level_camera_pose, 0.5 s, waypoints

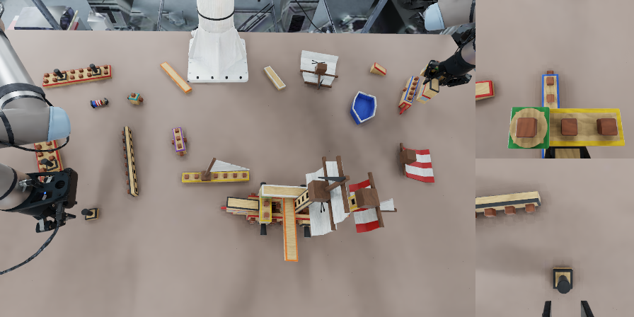R -427 614 120, 0 100 0, 20 0 -98, 35. L 763 591 603, 18 95 27, 84 0 -54, 32. Camera 704, 4 91 42, 100 -5 0
R393654280500600500520500402035 L691648401518595527584500446032

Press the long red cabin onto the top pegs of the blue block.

R393653280500600499520500402036 L693653401518595527585499447000
